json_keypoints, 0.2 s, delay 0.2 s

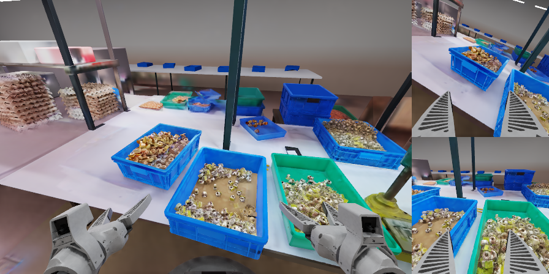R 211 -264 164, 92 -1 -38, -1 -100 -1, 119. L 212 261 165, 92 0 -38, 13 -94 32, 119. Base. Camera -119 26 594, 87 0 -50, 0 -100 0
{"right": {"points": [100.2, -263.5, 209.9, 211.6, -194.8, 164.2, 210.4, -333.7, 163.4]}, "left": {"points": [101.2, 260.4, 210.4, 221.3, 195.4, 187.0, 203.0, 325.6, 142.5]}, "base": [0.0, 0.0, 0.000]}

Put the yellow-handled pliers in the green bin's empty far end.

{"right": {"points": [100.1, -263.5, 209.9, 211.5, -194.8, 164.3, 210.3, -333.7, 163.5]}, "left": {"points": [101.0, 260.5, 210.4, 221.2, 195.4, 187.0, 202.8, 325.7, 142.5]}, "base": [20.5, -0.9, 0.012]}
